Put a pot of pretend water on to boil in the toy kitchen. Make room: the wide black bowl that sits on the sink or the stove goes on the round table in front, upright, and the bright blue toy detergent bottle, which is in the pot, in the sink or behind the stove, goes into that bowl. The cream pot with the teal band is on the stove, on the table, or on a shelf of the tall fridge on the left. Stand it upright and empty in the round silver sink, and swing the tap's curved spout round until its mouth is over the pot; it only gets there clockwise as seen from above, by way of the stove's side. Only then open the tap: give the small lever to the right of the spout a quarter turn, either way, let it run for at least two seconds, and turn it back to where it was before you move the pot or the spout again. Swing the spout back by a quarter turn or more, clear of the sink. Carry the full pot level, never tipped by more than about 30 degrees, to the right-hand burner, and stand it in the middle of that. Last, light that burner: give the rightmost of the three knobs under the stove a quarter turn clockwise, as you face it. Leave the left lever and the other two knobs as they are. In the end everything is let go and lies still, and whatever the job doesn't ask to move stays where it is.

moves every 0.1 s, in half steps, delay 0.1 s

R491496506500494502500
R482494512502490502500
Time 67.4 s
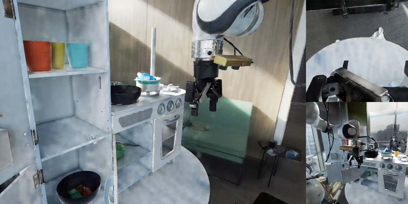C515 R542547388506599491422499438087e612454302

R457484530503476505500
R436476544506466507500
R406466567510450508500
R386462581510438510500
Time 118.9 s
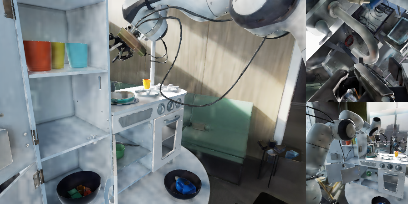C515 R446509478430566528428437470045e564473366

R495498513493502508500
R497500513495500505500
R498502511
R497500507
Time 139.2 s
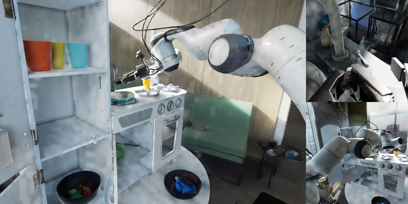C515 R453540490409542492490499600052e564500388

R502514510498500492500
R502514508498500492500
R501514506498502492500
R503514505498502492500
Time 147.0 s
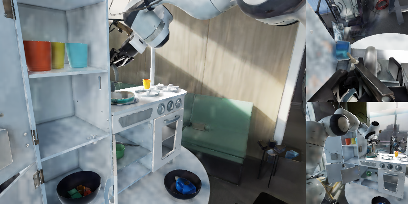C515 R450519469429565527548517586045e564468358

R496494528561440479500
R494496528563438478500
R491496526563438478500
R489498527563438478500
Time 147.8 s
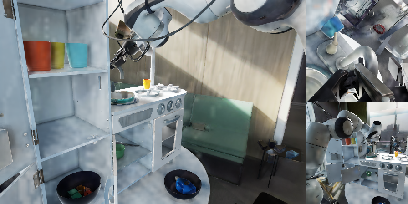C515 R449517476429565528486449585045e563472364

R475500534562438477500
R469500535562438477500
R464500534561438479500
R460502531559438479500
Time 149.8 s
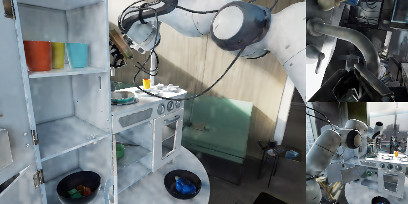C515 R439518485428565526437424516045e558485375

hold
R505508497
R513516495
R517510494
R523506491
R534492485
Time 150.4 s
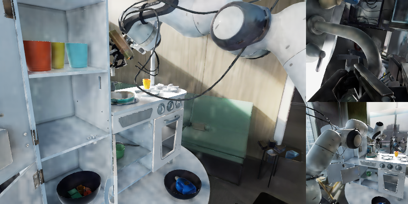C515 R440518486428565526437424515045e558484375

R542482475
R559474459490504502500
R572468446482504504500
R584482425464506504500
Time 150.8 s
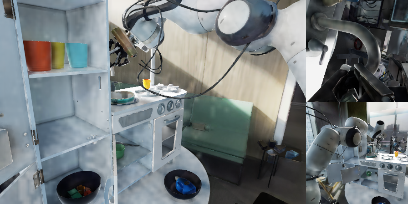C515 R445513485427564526438423517045e562480373

R595500406447508503500
R600526391427512503500
R602544382413516502500
R601560378404518500510
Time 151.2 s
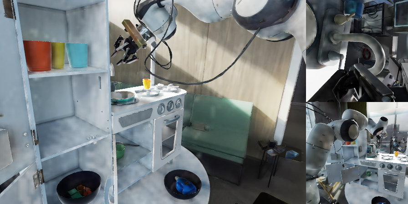C515 R457513474426567508441430540045e570473369

R599568379399520497510
R597574379400522491508
R593576380401522486500
R583568388413520486500
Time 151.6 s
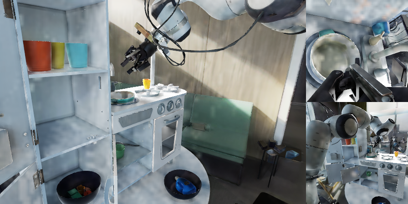C515 R471523459429568480442461572055e576469368

R573558399423518486500
R556542419442516488500
R543528434455514489500
R526514451472512492500
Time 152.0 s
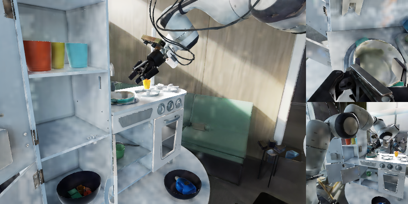C515 R478531450432564464444487581054e579469369

R517502464481510496500
R511498473487510499500
R510496478490510500500
R510496479492508500500
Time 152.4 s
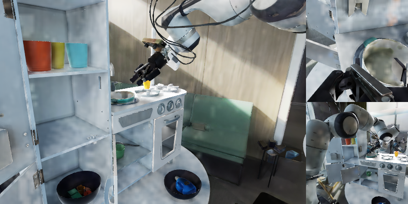C515 R480532447433563460445493583054e579468368

R510498481492508500500
R511500483494508499500
R507504486496506499500
R504506491
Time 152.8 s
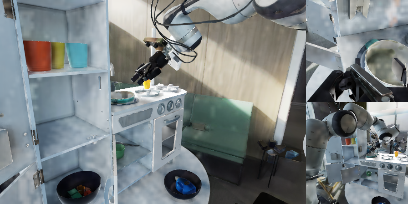C515 R481531445432562461447496585054e580467366

R497506497
R494506501
R493504504
R493502508
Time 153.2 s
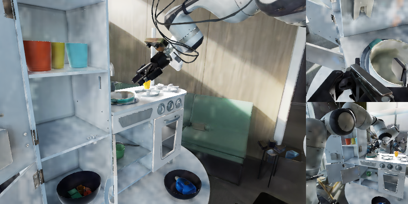C515 R482532443432562460448497585054e580466365

R496502509
R497502507
R497500507
R497500505
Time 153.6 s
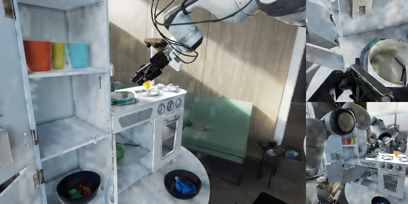C515 R481532444432562461448496585054e580466365

hold
hold
hold
hold
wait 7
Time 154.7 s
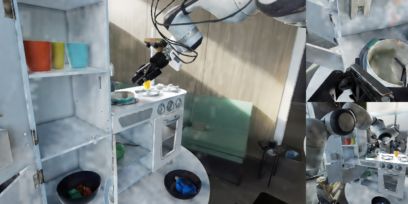C515 R481532444432562461448496585054e580466365

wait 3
R499508496500496500500
R495514495
R487532495500492500500
R480546494500488500500
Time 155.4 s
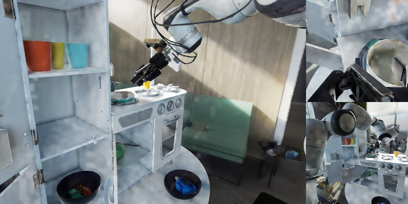C515 R480533444432562461448497585054e579467367

R474560493500486500500
R472570492502484500500
R473568489504486499500
R477562489504488499500
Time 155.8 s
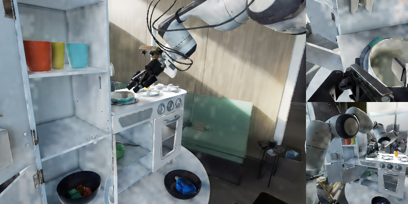C515 R476541442433560456444498583054e577470370

R481548488506492499500
R487538488506494499500
R494526491506496499500
R498520492506496499500
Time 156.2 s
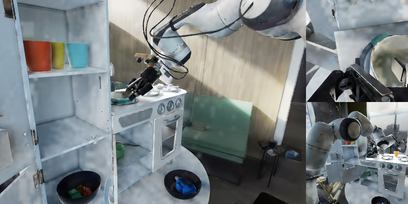C515 R472548441435560454442499581054e574473372

R503514493506496499475
R505512495506496499475
R507510494506496499478
R507510494506496499488
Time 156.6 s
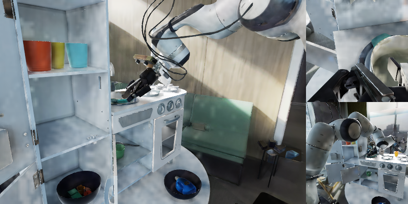C515 R472549440435560454442498581038e574473372

R507510494506496499500
R507510494506496499500
R507508494
R507506496
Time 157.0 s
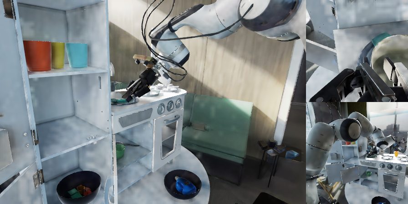C515 R472550440436561454440497580030e574473372

R507502496
R508498498
R506496499
R506496499
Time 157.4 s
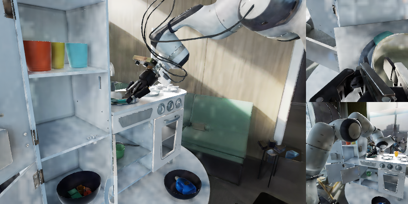C515 R472551440436562454440497580030e574473372

R503496497500502500470
R503498497500502500470
R502498498500500500472
R500498498500500500482
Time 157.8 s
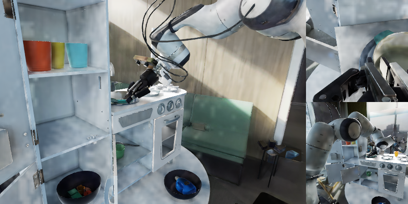C515 R473550440436562455440497580013e575473372

R498498500500500500491
R501500504500502500493
R501500504500502500493
R501500504500502500493
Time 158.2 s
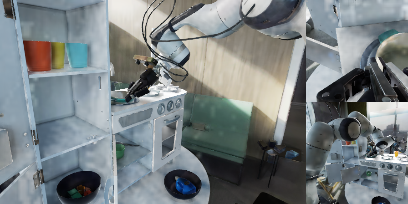C515 R472550439436562455440496580007e575472371

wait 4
R501492504
R500482502
R500458502
R500436502
R498432498
R497434495
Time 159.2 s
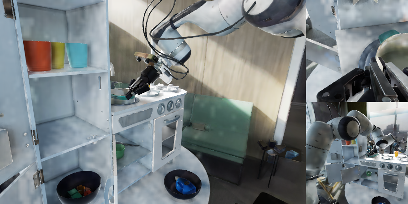C515 R473545441435563457442495581007e575471370

R496452493496496499493
R496470491494494499493
R498482490494494499493
R498488490494494499493
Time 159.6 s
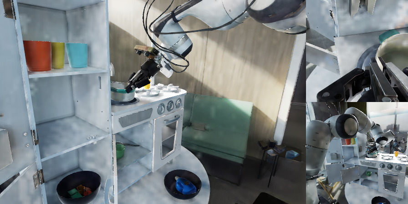C515 R473540441434563459443494582006e576469368

R498490490494494499493
R498488490494494499493
R496490493494494499493
R495494497
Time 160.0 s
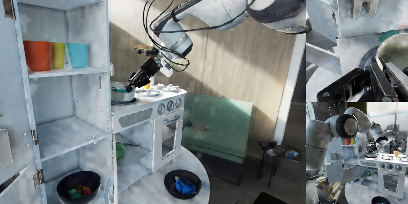C515 R473539440435562456441496581006e576469369

R494500501
R495506503
R497506503
R496504501
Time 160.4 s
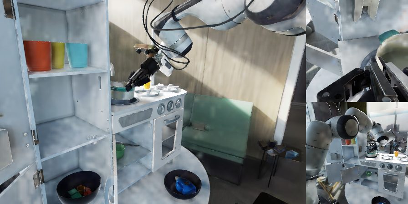C515 R473538440435561455440497580006e576470369

hold
hold
hold
hold
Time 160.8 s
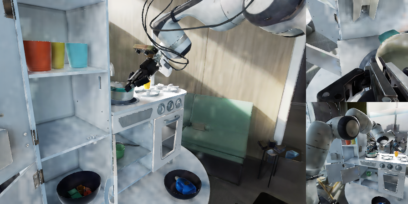C515 R472539440436562454440497580006e575471370

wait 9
R509492502
R514484509500502500493
R531462522500504500493
R546444533
R568422551500508500493
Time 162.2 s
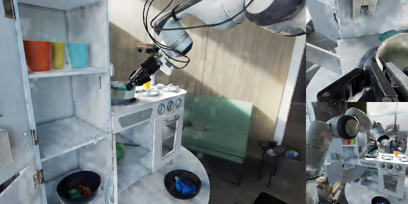C515 R475536442436562456441497581006e577470370

R585410564500510502493
R603408578498514502493
R612412587498516500493
R616432596498522500493
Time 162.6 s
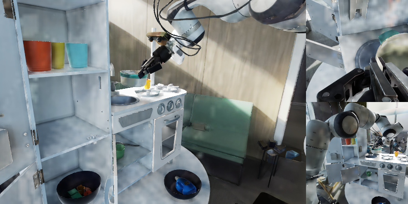C515 R489522453433563460447496585006e581469370

R618450602498524500493
R610478612497532503493
R600498622497538503493
R578520637495548505493
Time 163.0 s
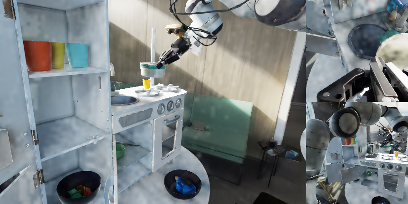C515 R507516466430564470458497591006e586469371

R555532652497558507493
R525542658498566509493
R507546658497572507493
R493550639497568507493
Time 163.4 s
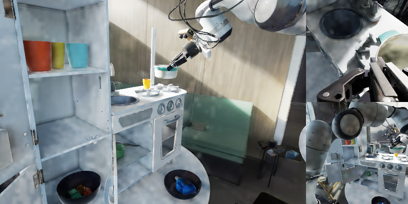C515 R518521489424565494491498600006e588472375

R484552618497562507493
R481554586499548506493
R483554563499538506493
R490548539499524506493
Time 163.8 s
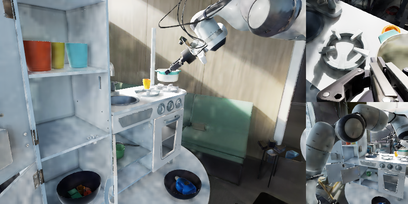C515 R517528502425565512514498599006e586474377

R495542524499516506493
R499532516499510506493
R501524514501508506493
R499516513501506504493
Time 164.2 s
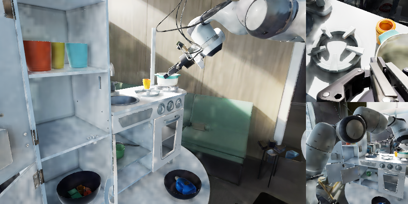C515 R516533505425565516520499598006e585475377

R498512511501506504493
R496512511501506506493
R496512511501506506493
R496512511501506506493
R498510509
